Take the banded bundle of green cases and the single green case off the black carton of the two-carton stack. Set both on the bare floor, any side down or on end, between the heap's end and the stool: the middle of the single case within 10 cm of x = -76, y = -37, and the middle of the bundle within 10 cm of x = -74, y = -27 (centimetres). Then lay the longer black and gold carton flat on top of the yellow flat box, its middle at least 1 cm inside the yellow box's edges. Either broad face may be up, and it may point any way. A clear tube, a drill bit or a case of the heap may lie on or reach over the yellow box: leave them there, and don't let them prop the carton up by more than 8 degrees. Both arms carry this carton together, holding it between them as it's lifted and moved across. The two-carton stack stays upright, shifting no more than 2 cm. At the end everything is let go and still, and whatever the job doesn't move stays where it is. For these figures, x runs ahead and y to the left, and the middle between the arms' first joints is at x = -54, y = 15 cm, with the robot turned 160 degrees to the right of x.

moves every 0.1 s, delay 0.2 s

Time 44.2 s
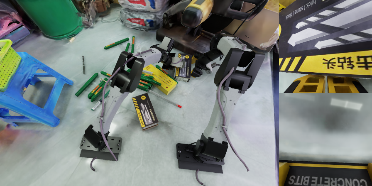C561 R577654382459590515474505404094 L554651389565572524472552419000

R495495502 L507495495500503498500
R495495502 L507495495500503498500
R495495502 L507495495500503498500
R495495502 L507495494500503498500
R495495502 L507495495500503498500
R495495502 L507495495500503498500
R490494503501498503500 L511487492500504497500
R486494503501498504500 L516480489500505496500
R484485504502498504500 L517467488500505496500
R482477505502497505500 L519456486500506495500
R482465505503497505500 L520446486502506494500
R482455509505497505500 L521438488503507492500
R480450509506497505500 L521432487504507492500
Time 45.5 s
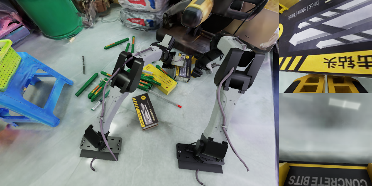C561 R577653381459590513474502403094 L553649388563574522471549418000

R478445510507496506500 L520427486504507491500
R475446507508496506500 L518427483505507491500
R472447505508495506500 L516427480505507491500
R466459498508494507500 L509438473503505491500
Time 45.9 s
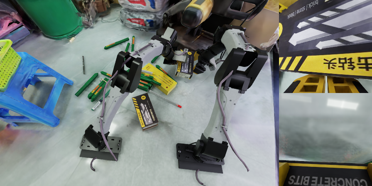C561 R577643380460591512473500404094 L554639387563575520470547417000

R463467493508493507500 L505446469503504491500
R458475485506492507500 L500456462501502492500
R456484481504490508500 L496464459498501494500
R456490480502490508500 L495471459497500494500
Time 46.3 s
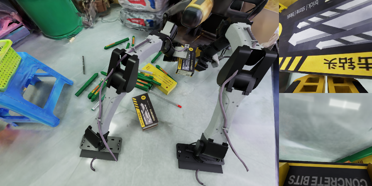C561 R576635378460591514473503404094 L552631385564574521471549418000

R456491479502489508500 L495473459497500494500
R457490480503489508500 L495472460497499494500
R458488480504488508500 L495470461498499493500
R458487480505488508500 L495470462498498493500
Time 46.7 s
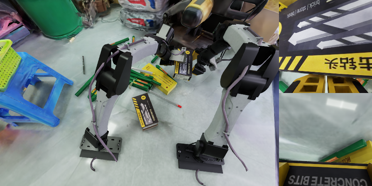C561 R569634369460591511477502403094 L545630376562576521474545414000

R459488479505488508500 L494471462498498493500
R459489479504488508500 L494473463498498493500
R459489479504488508500 L494474464498498492500
R459491479504488508500 L493476465498498492500
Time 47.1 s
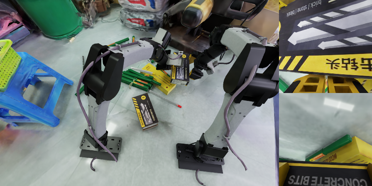C561 R563633363459591510481502402094 L540629368560577522479541412000

R459491479504488509500 L493476466497498492500
R461498480503489509500 L493485469499500492500
R463504481503491509500 L494494472500501492500
R468510485502492509500 L497503477501502493500
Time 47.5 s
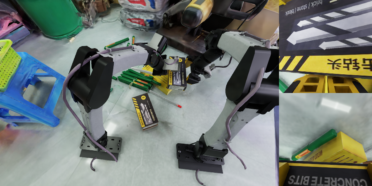C561 R557633354460591508487503401094 L533629358558579522484537409000

R473513489501493509500 L499507482501502494500
R477512494501495509500 L502507488501502494500
R479510497502495508500 L502507492501501495500
R484505500502496507500 L502502495501501496500
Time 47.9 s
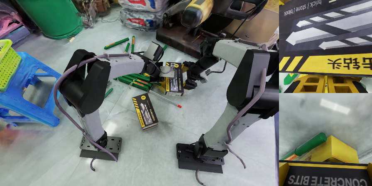C561 R554638350461592508490504401094 L529635353558578522486537408000

R488501501501497506500 L501500498500500497500
R497497502501497505500 L495498499500499498500
R504497502501498504500 L488499500499499499500
R511494502501498504500 L480495501
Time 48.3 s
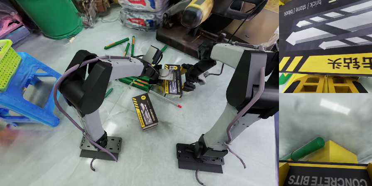C561 R553642350461592508491505401094 L528638352558578523486537408000

R519491503502498504500 L473492501
R524480504502498503500 L466481504
R530471508504498501500 L459470508503496501500
R534461510504500498500 L459457513504494501500
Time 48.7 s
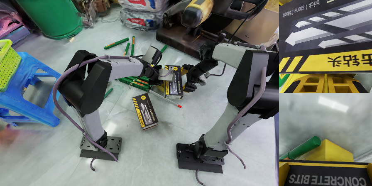C561 R553640348457590505492502400094 L528638350560578518484534407000

R538457508504500495500 L458452517505492503500
R538472508504501492500 L462467523506490504500
R536489507504502491500 L466484524507490505500
R533502502501502491500 L467501521504490507500
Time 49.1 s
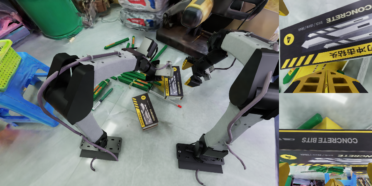C561 R554626349450586506495504400094 L525624347565575513481533408000

R533506500499503490500 L466507520503489508500
R533506501499503490500 L466507521503488508500
R533506501498503490500 L466507521503488508500
R529507501498502490500 L470507518503489508500
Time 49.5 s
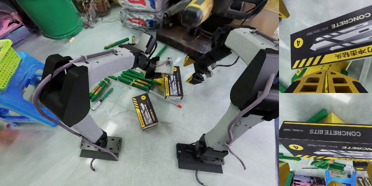C561 R554624350449586508496507400094 L525620347566573514480535409000

R521510500498501491500 L478506512503492507500
R513512498497500493500 L485507507502495506500
R509510498497500495500 L489508503501496505500
R505509499497500497500 L493508501500498504500
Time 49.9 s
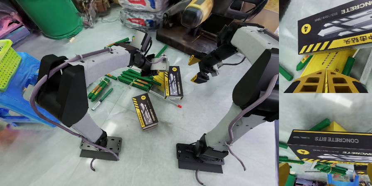C561 R561623350454588510494508401094 L519620352563575520486537408000

R503506500 L496505500
R501503500
hold
hold
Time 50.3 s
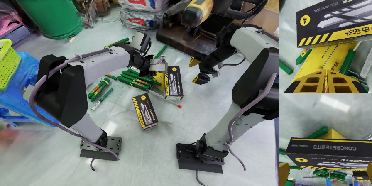C561 R562625350457590508494506400094 L517622352559577523487537408000

hold
L501501499500500500540
L501500499500500499540
L501500500500500499540
L501499500500500499540
